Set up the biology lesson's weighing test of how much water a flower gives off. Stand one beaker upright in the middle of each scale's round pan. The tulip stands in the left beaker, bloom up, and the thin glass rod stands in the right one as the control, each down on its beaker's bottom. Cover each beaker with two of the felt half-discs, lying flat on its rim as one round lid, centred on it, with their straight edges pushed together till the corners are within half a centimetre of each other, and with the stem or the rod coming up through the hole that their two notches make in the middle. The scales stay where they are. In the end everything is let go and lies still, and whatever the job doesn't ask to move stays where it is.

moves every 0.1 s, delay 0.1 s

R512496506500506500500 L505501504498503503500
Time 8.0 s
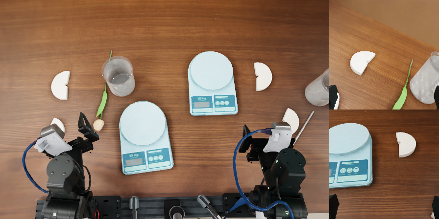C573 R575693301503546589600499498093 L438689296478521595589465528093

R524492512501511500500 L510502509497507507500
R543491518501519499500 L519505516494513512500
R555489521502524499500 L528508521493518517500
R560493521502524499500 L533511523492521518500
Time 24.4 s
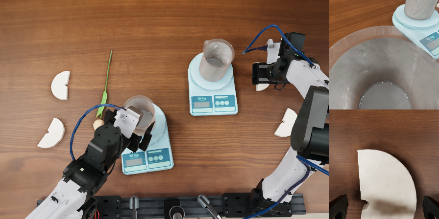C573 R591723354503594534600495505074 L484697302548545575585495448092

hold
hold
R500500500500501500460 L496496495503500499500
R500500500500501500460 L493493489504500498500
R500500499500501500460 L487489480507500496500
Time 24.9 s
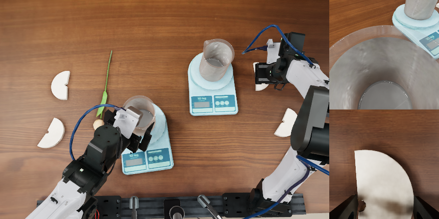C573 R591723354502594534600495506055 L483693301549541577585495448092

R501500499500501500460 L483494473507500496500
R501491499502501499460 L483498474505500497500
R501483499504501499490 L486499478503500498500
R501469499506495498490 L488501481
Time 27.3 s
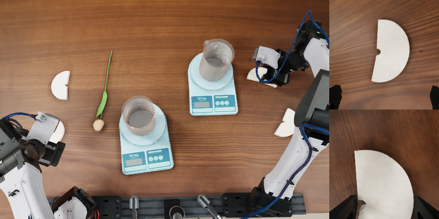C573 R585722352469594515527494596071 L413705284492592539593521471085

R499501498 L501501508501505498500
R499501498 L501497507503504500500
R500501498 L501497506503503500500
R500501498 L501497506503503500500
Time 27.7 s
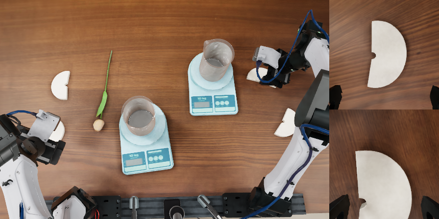C573 R585722352468594515527494596071 L413706285494592538593519469085

R500501498 L501498505503503500500
R500501498 L501498504
R500501498 L501499502
R500501498
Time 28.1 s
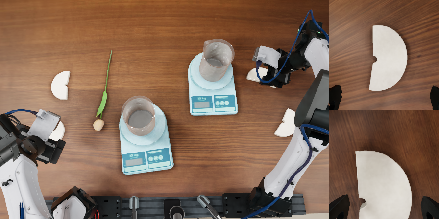C573 R585722352468594515527494596071 L414705286495592540593519467085

R500501498
R500501498
R500501498
hold
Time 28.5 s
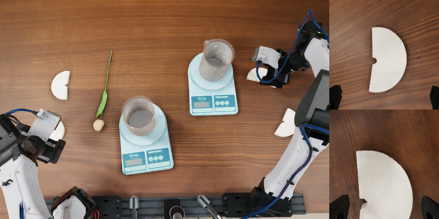C573 R585722352468594514527494596071 L414705286495591540592519467085

hold
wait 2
R500493500 L500507503497500497494
R500488501502500499500 L499514507493501495494
R501475502506501498500 L498526512488502491494
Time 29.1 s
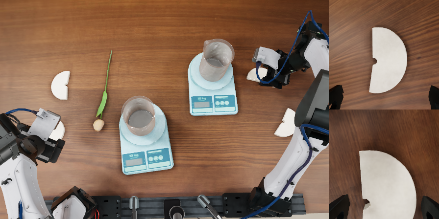C573 R584722351468594513527496596071 L413707287497593538593516466080

R501463504509501497500 L499532515486503489500
R502454504508509497500 L499531512487502490500
R503451506505517497500 L501527508489501492500
R503459502499528498500 L501518505492501495500
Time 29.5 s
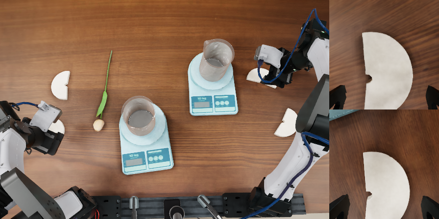C573 R585713351470593519532491594071 L412717291510597524593500462077

R502466500494536499500 L502514503494501496500
R502469501493541500500 L502508500496500498500
R500468503493544500500 L502505499497500499500
R497468505494544499500 L502503499
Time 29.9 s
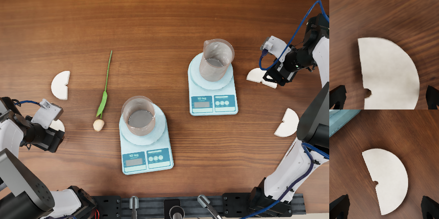C573 R587708350477596518563500578071 L412719292513597520592496461077

R496468507496545499500 L502503499
R496469509498545499500 L502503498
R496470508498546499500 L502503498
R496472507498547499505 L502502498498499499460
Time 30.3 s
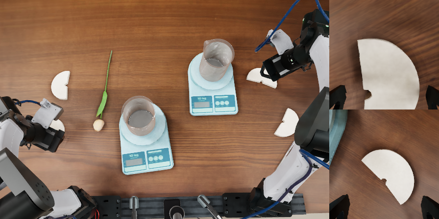C573 R587704350485597517589506545071 L412720292513597520592496461077

R496473507499547499505 L501502498499499500460
R496474509501547499500 L500501498499499500460
R496475509502547499500 L500501498499500500460
R496477508502547499500 L500492499503500503460
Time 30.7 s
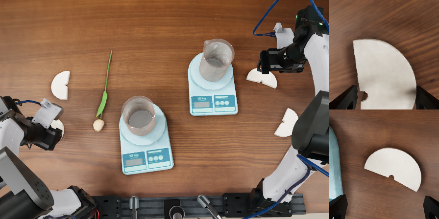C573 R587702350492598516600508502076 L412720292513597520592495462055

R496479507502547499500 L500483499506500505460
R497480507503547499500 L504465499510501509490
R498481507503547499500 L511454498511502510490
R498481507505547499500 L527447499508504508490
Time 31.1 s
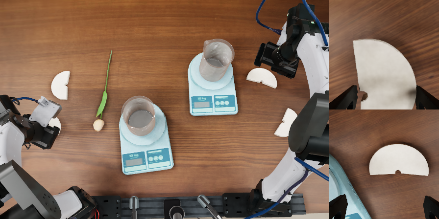C573 R587702349499599513591506459076 L413710294506596528592506460055

R499482508505548499500 L538444502505505505490
R499483508506548499500 L544442510506504503490
R500484508506548498500 L544439518510501502490
R501485508507548498500 L550445515510498498490
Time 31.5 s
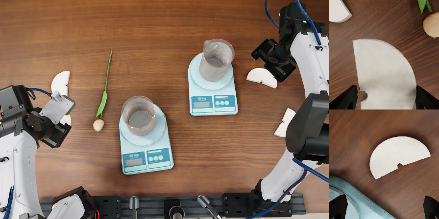C573 R587702347505599511565505424076 L429692295506595531586510450055

R502487508507548497500 L553450513510496494490
R503489508507548497500 L557454510509495491490
R503491509507548497500 L559457508508494489490
R504494509507547497500 L562462503506493486490
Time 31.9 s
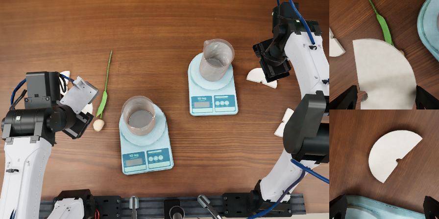C573 R587702345511599510525507403076 L449678300514592537584509447055

R506500508506546496500 L563465500503492485490
R509509507503538496500 L564473496499491486490
R512515506501530495500 L564481495495490488490
R512514506500520496500 L555500495489490496490
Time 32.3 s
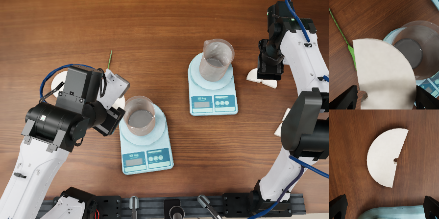C573 R587705344515599506487508401076 L473669299527589537584497446055

R512511507499513496500 L546514498486490503490
R509503508501507496500 L530521501488492506490
R508498508502504496500 L517521503492495506490
R507495507502503496500 L505509503497496503490
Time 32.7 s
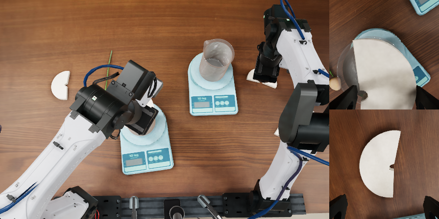C573 R588709343516599501479505402076 L487676297521595523587493450055

R507495507502503496500 L500500503501497502490
R507495507503503496500 L499496503
R507496507502502496500 L498496503
R506497505502502496500 L498496503
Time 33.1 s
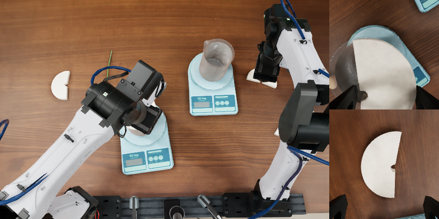C573 R589708344517599502478506403076 L488677298520595523588493452055

R504498504501501497500 L498496503
R502500502 L498497502
L499498501
L499498500
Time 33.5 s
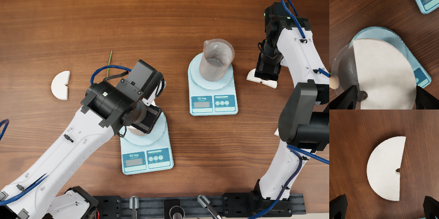C573 R590708345520598503477507403076 L488676298519595524588495453055

hold
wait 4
R502507501498500501500 L502502500499501500490
R504515501497501501500 L504504500498502501490
R507528502494502501500 L505510500496503502490
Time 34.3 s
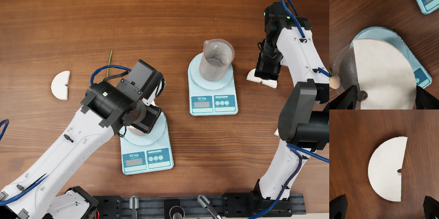C573 R590709346520598502477506403076 L487676298519595524588495453055

R510537501492503501500 L507516500495503503490
R509535501492503501500 L506519500494503504490
R507529501494502501500 L504517500494502504490
R504517502497501500500 L503513500496502503490
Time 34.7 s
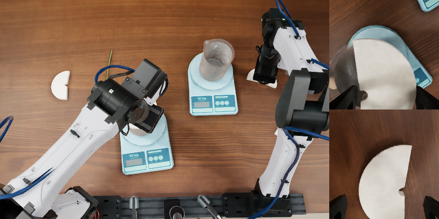C573 R593721345519598491474496403076 L489679299516596521588495452055

R502511502498501500500 L502509500497502502490
R502505501 L502507499498502501490
R502503501 L502507500
L502507500
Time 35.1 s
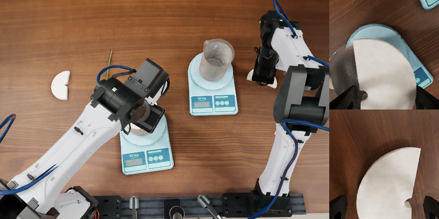C573 R593724346519598490474495404076 L489679299516597520587496452055

L502507500
L502507499
L501505499
R501501499500501500460 L501503499499501500515
